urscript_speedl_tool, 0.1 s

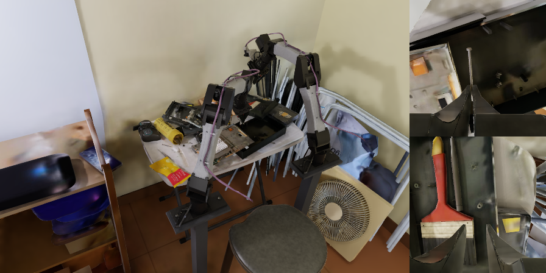R 272 779 1426, -36 85 39, 74 1 67, 21. L 177 831 1143, 4 91 41, 89 -22 39, 2. Camera 930, 0 63 77, 100 0 0

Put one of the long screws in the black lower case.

speedl(in_tool([0.000, 0.000, 0.000, 0.00, 0.00, 0.00]), a=5) # right
rq_move(194) # right
speedl(in_tool([-0.029, 0.122, 0.064, -0.17, -0.08, 0.23]), a=5) # left
rq_move(255) # left
